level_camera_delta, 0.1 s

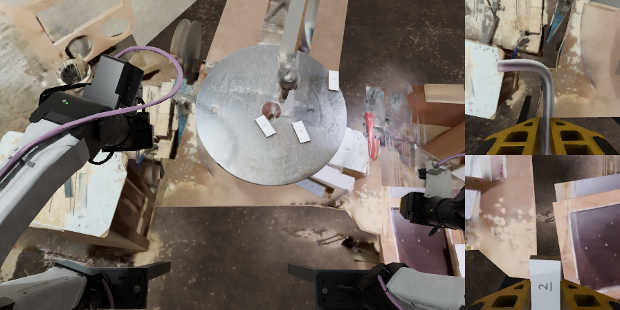R 434 773 94, 1 98 21, 99 2 -16, 19. L -185 627 220, 1 96 27, 100 -3 6, 7. Camera 627, 1 96 27, 100 -1 0

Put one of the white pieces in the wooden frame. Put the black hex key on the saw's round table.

R530528507507500496481 L525469497503491504493
